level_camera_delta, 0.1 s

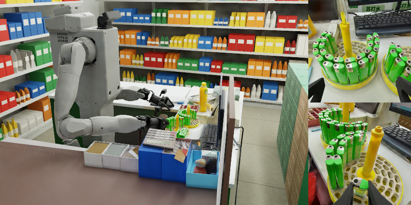R 83 794 1792, 79 26 55, 60 -12 -79, 18. L 116 758 1975, 87 36 -32, -35 2 -94, 89. Camera 877, 0 34 94, 100 0 0

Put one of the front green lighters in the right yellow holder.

R506496502497500507487
